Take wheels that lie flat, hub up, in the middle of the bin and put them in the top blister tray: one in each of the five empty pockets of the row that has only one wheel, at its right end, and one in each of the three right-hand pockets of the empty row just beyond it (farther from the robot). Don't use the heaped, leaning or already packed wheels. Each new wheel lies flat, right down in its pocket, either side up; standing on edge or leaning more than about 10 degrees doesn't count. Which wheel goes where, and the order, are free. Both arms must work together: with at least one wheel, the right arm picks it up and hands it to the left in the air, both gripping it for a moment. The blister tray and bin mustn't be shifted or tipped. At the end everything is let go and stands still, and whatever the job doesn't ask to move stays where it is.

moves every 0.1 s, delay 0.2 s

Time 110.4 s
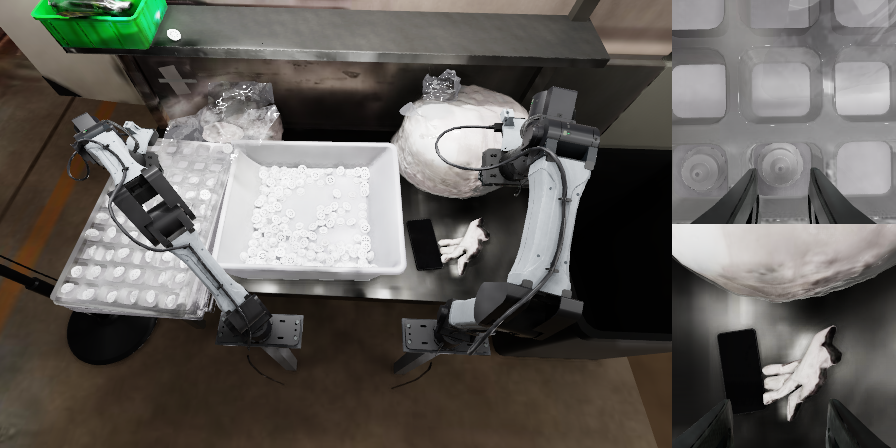C562 R582651361501590544600501497046 L374698399505590544600499490026

L501494499501500501500
L501486499502500502500
L501474499505500504500
L502462499507500505500
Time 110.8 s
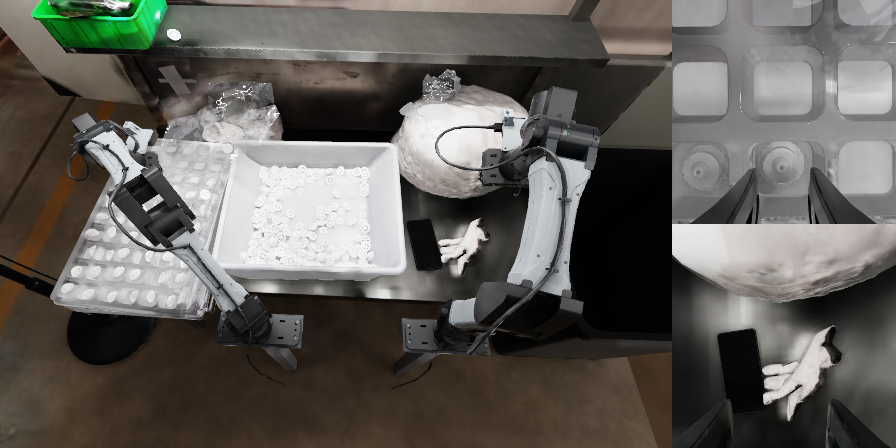C562 R582651361501590544600501497046 L374698399505590543600499491026

L516460498506498505500
L531460498505496505500
L531469497503496503500
L539481500501497501500
L542491499499495500500
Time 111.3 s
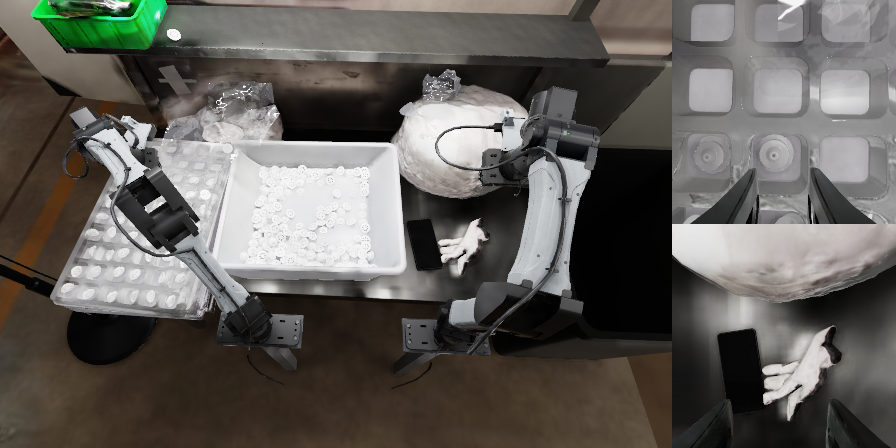C562 R582651361501590544600501497046 L377691398500588547600503494026

L547494496498494500500
L537490497500495501500
L535487496500494501500
L537489495500493501500
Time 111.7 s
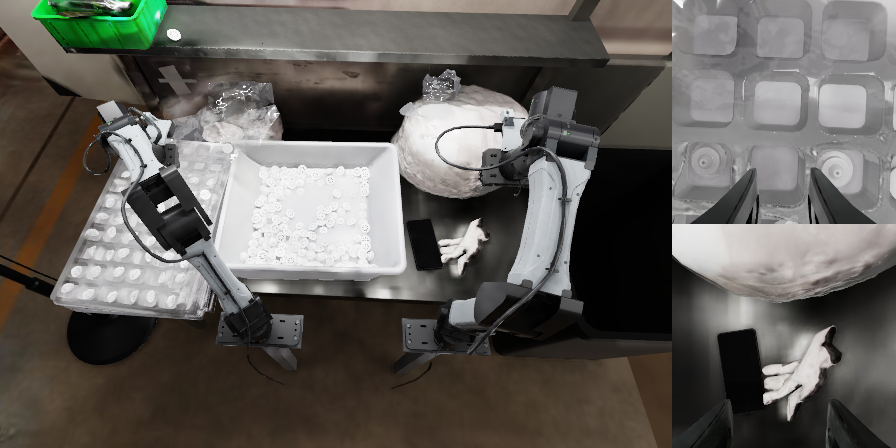C562 R582651361501590544600501497046 L390690399500590545600502497026

L545492495499493500500
L536491496500494500500
L534491496500494501500
L536493495499493501500
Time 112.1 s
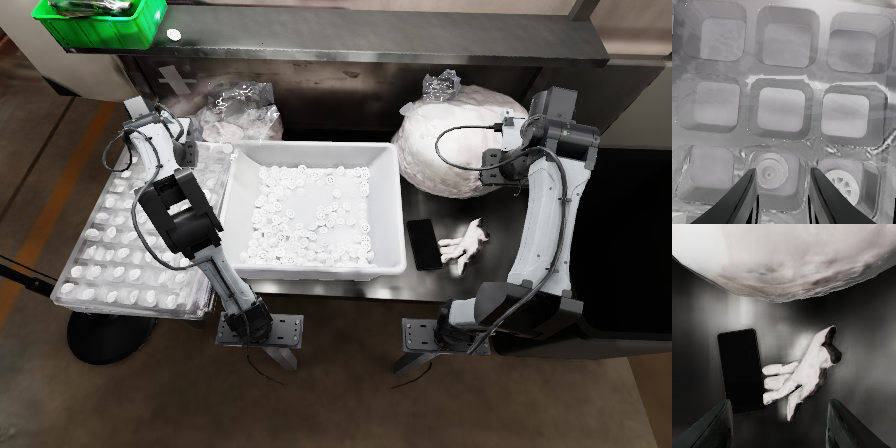C562 R582651361501590544600501497046 L402689399499591542600501501026

L544494495499493501500
L535493495500494501500
L533493494500493501500
L534496494500492501500
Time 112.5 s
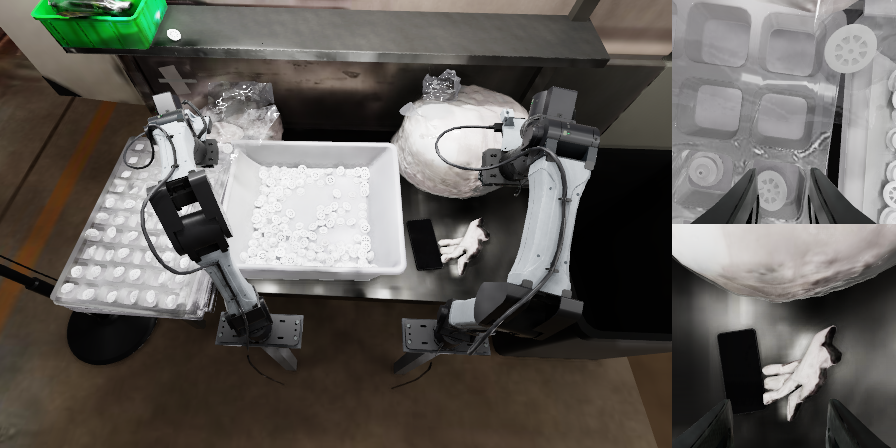C562 R582651361501590544600501497046 L414690400498592540600500506026

L542497494499492501500
L533496494500494500500
L531497494500493500500
L532500492499491501500
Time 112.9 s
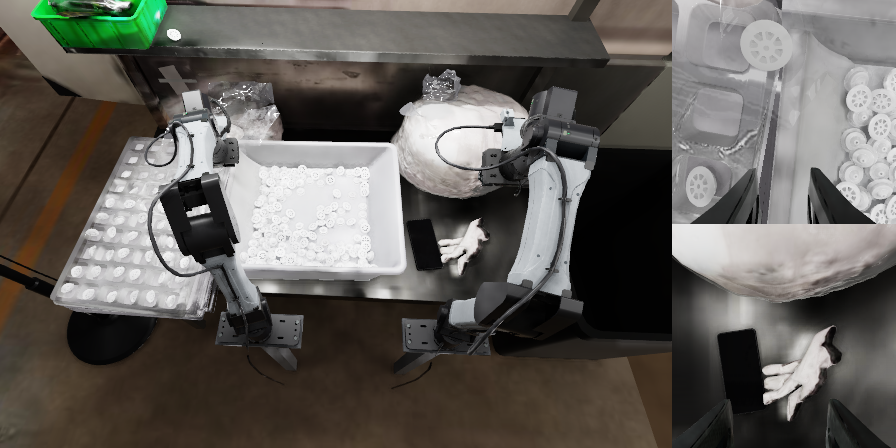C562 R582651361501590544600501497046 L427690401496593537599500510026

L541502492499491501500
L532501492500493501500
L529502492500492500507
L529504493500491501507
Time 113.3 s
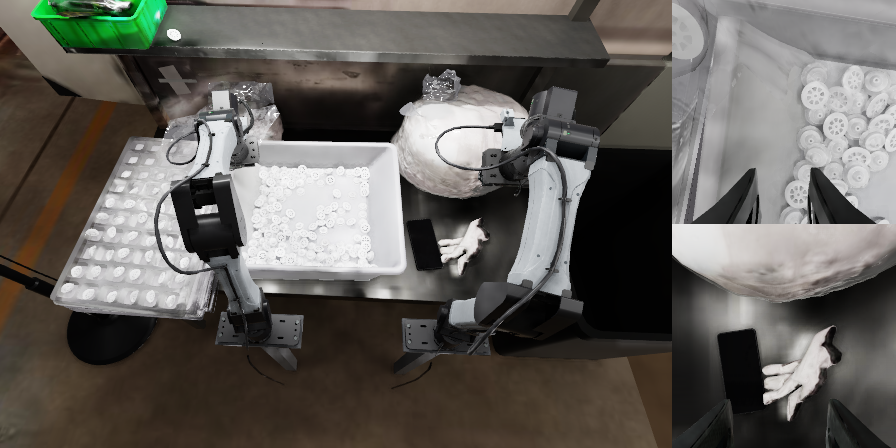C562 R582651361501590544600501497046 L439693401495594534599499516026

L538507493499491500500
L530507493499493500500
L527513494499492500500
L527521493497492501500
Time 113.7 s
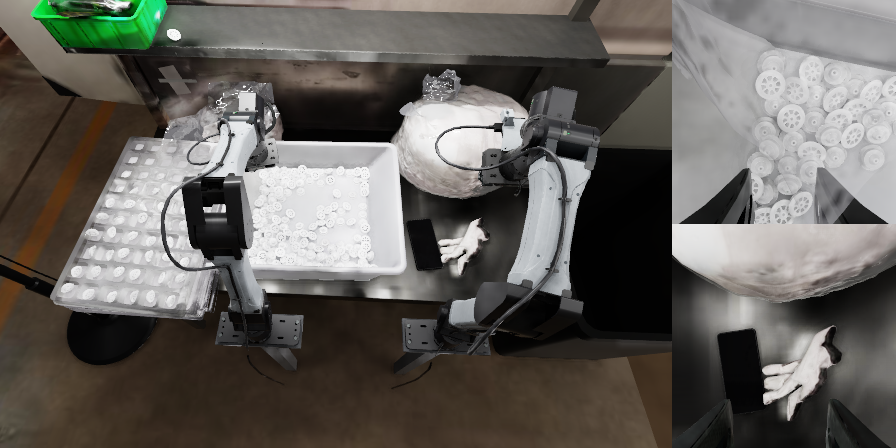C562 R582651361501590544600501497046 L450694401494594533598499521033

L535527493496492501500
L526523493496494501500
L521527493498494501500
L519531494499495502500
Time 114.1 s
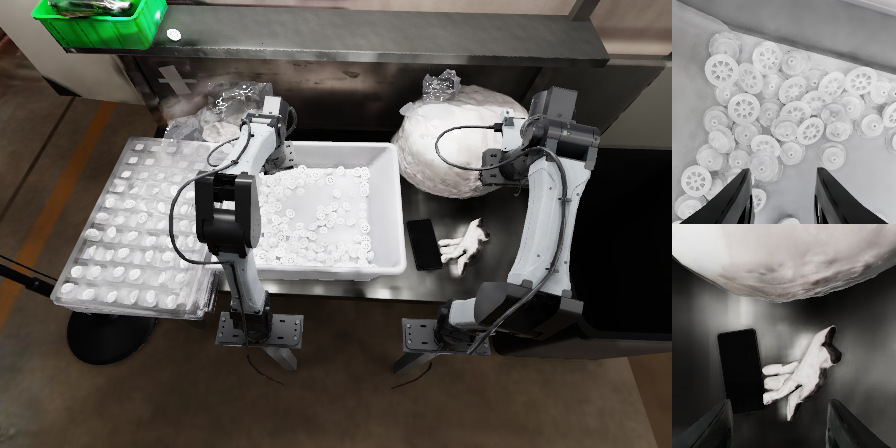C562 R582651361501590544600501497046 L461698401493595531596498527033

L522536492497496502500
L518532490496497502500
L511527491498498502500
L507523493499498503500
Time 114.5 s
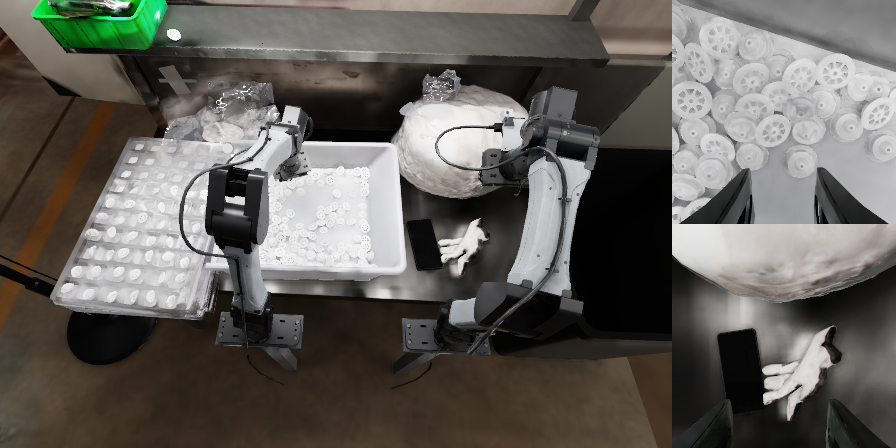C562 R582651361501590544600501497046 L468707401493595530595498530033

L506523492499499503500
L505523491498500503500
L503518491498500503500
L501516492498500503500
